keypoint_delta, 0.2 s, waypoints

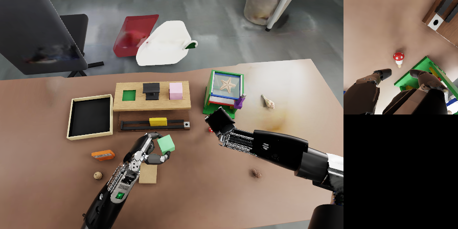R 164 609 268, 12 91 39, -54 -27 80, 33, tips 15 22 149, 1 76 146, -6 34 79, -21 38 75, -39 42 75. L -25 589 188, 71 62 34, -41 -3 91, 44, tips -45 11 141, -33 77 137, -20 31 71, -5 35 68, 12 40 69. Camera 667, 0 89 46, 100 0 0

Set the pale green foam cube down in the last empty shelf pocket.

R500500500503501495497499505t500501500i500500500m500500500 L449466503532492447492492525l500500500
